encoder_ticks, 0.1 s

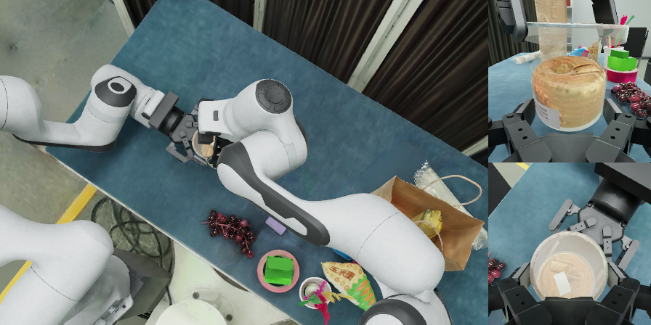R joints -22 59 74 -109 -43 126 -105, 419 217 154, -24 31 -92, 80 60 -1, 81. L joints -92 -64 127 -132 -22 124 93, 421 221 72, 7 -99 -14, -100 -7 0, 75. Camera 202 -32 1377, 18 13 -98, 59 -81 0
1801,2723,2889,803,1564,3486,855,81,1000,1323,3490,547,1802,3456,3110,75

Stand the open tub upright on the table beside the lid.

1800,2718,2888,799,1560,3487,858,66,982,1357,3511,537,1837,3506,3106,65
